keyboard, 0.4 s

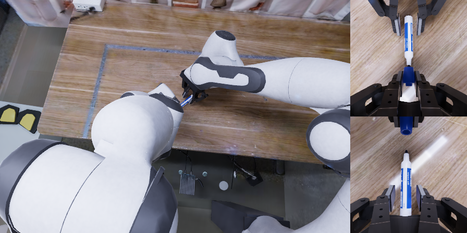R 59 895 365, -31 91 -29, -65 2 76, 32. L -22 861 298, 33 90 27, 64 0 -77, 17. Camera 934, 0 95 30, 100 0 0

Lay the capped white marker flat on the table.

R> a1 f9 s1 L> x16
